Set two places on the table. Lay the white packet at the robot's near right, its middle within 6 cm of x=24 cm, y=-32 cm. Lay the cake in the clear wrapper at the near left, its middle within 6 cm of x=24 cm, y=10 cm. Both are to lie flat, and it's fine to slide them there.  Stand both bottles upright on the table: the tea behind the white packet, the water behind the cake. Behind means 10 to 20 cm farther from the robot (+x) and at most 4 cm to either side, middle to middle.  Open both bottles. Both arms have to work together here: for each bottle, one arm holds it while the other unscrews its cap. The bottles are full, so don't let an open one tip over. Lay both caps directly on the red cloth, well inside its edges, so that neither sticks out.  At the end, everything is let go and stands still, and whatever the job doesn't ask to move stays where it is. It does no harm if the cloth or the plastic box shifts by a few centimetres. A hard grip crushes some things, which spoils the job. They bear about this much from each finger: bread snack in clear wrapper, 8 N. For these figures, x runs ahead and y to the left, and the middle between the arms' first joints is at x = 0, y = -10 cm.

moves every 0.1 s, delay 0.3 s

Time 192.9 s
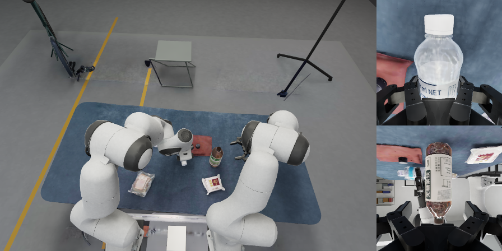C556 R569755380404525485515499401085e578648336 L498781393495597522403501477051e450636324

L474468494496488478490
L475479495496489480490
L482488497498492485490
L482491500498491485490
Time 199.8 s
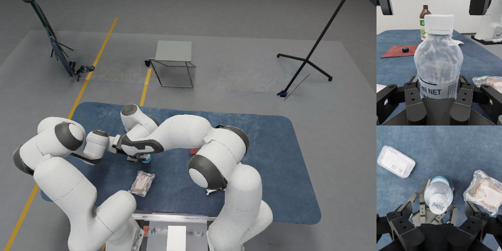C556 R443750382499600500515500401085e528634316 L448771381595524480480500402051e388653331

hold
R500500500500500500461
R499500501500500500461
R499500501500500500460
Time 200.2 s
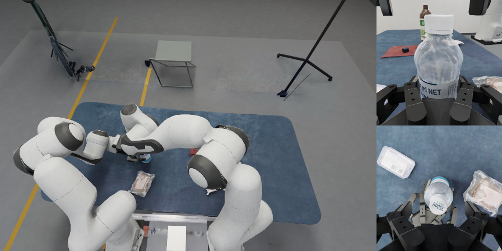C556 R443750382500600500515500401085e528634316 L448771381595524480480500402051e388653331

R500500500500500500460
R500500500500500500460
R500500500500500500460
R500500500500500500460
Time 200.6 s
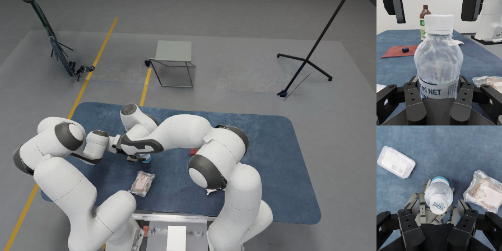C556 R443750382500600500515500401059e528635316 L448771381595524480480500402051e388653331

R500500500500500500463
R500500500500500500471
R500500500500500500472
R500500500500500500472
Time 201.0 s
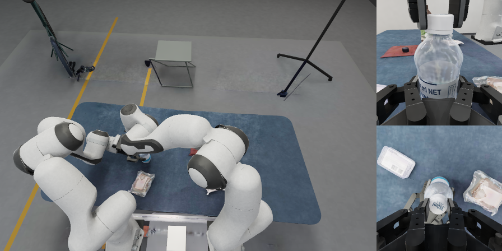C556 R443750382500600500515500401029e528635316 L448771381595524480480499402051e388653331

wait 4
R500500500500492500490
R500500500500484500490
R500500500500468500490
R500500500500456500490
R501500501499440500490
R501500501499428500490
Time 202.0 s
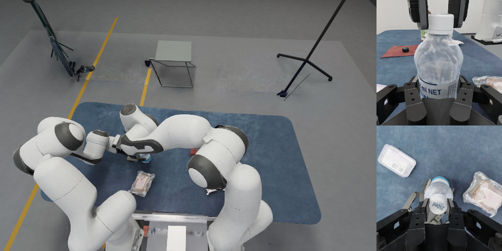C556 R443750382501600500522500402028e528635316 L447771381595524480480499402051e388653331

R502500501499421501490
R502500501499417501490
R502500501499416501490
R502500501499415501490
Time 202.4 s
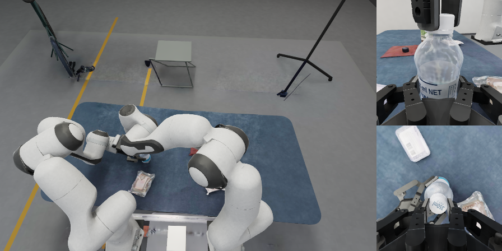C556 R443750382501600501570499429028e528635317 L447771381595524480480499402051e388653331

R502500502499414501490
R501501502499414501490
R501497501499437501490
R501493501498460501490e511501508
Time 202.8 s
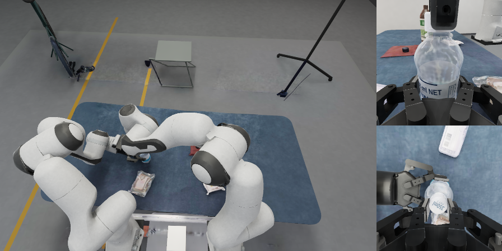C556 R443749381501600501600499502028e530635319 L447771381595524480480499402051e388654331

R501483501498479501490e510498502
R501473501499489501490
R501476501499494501490
R501482500500496501490
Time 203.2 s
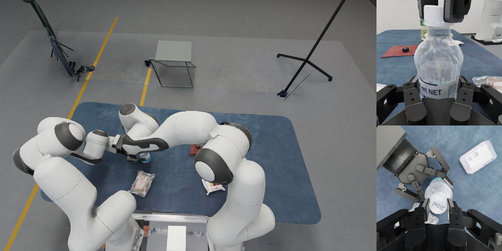C556 R443748382501600501583499556028e532635320 L447771381595524480480499402051e388654331

R503489496499496501490
R503495494499496501490
R503496493498497500490
R504496494498497500490
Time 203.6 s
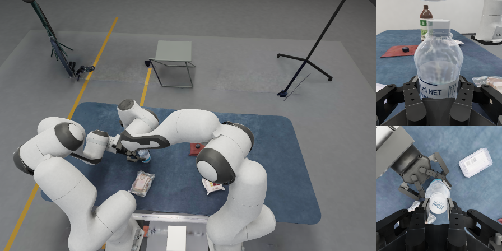C556 R442742383501600501580499559028e533635320 L447771381595524480480499402051e388654331

R503496494499497501490
R502496495499497501490
R502496495499497501490
R502496495499497501490
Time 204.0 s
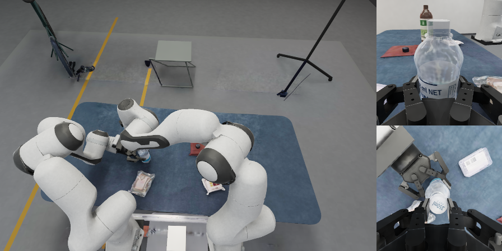C556 R443742383501600501580498560028e533635319 L447771381595524480480499402051e388654331

R502496495499497501490
R502496495499497501490
R503496495
R503497495
R504499496
R504500496
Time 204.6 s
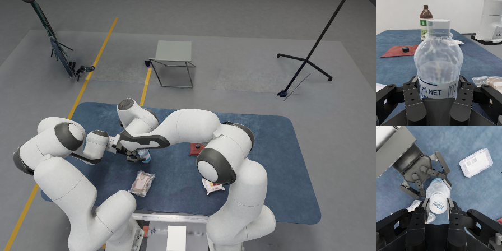C556 R442742383501600501579499561028e533634319 L447771381595524480480499402051e388654331

R503501496
R503501495
R503501495
R503501495
R504501496
R504501496
R503500496
R503500497
R503500497
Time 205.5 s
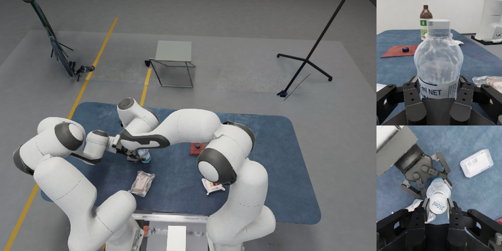C556 R442741383500600500579500562028e534634319 L447771381595524480480499402051e388654331

R523499506
R543498514
R560500522 L500500500501500501534
R568504525 L501499502501500501534
R568512524 L499498502501500501534
R565520522 L499495502500500499524
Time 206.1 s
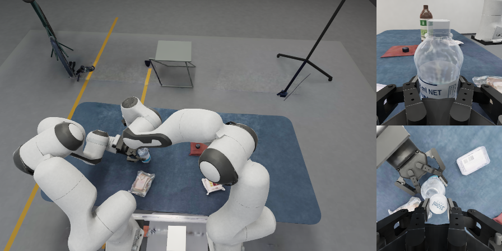C556 R449741385501600499578500562028e536633318 L447771381595524480480499402051e388654331

R563526521 L492491503500500499515
R561529521 L484488505500500499506
R561529522 L472483507
R560529523 L463478508
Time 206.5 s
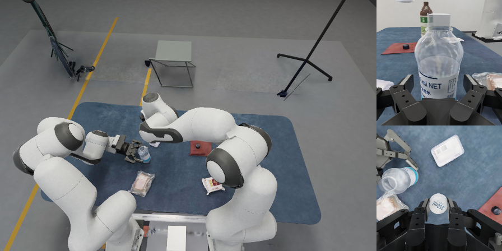C556 R469744393502600498579500562028e542630315 L446773382595526481480499402082e387654331

R560528524 L456469509500501496500
R559529525 L452463510499501496500
R559530525 L462463509498501496500
R558532526 L473465507498501497500
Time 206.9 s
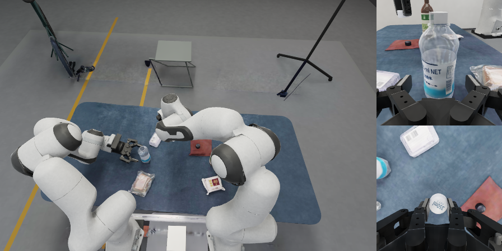C556 R486752398501600498579500562028e546630316 L439773383594528481481500402085e386654330

R558534527 L486470504497501497500
R557535528 L495474502497502497500
R557536529 L500477500497502497500
R557536530 L503479500498502498500
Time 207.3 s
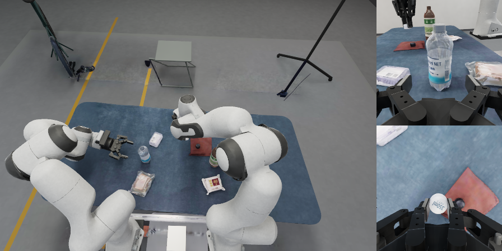C556 R508759405501600498579500561028e552631319 L424767386595527483481502402085e383654327

R550540528 L504481499498501498500
R543544528 L504481499498501498500
R525543522 L504482499498501498500
R509541517 L504482499498501498500
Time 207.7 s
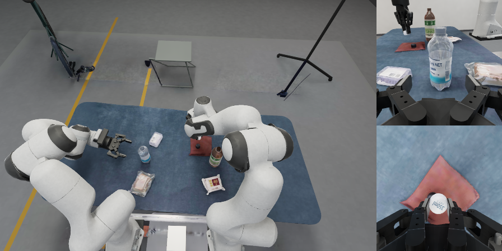C556 R527768411501600498579500561028e558634324 L423766387595527482481502402085e383654327

R499533513 L504482499498501498500
R495526511 L504482499498501498500
R495519511 L504482499498501498500
R496516511 L504483499498501498500
